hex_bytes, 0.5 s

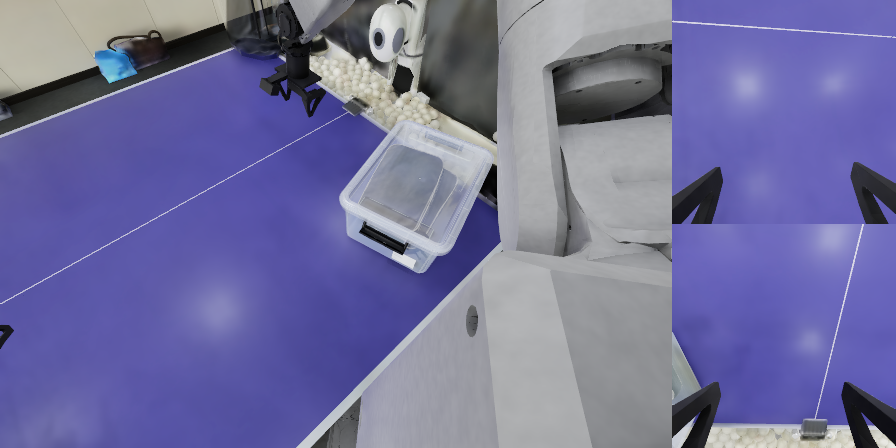R -101 503 719, -9 100 1, -71 -7 70, 90. L -623 560 108, -14 79 60, 81 -26 52, 90. Base. Head -80 56. Camera 775, 0 84 55, 100 0 0

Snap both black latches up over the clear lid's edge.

66470664A9C852C6D301B80080080080080080001A800800800800800
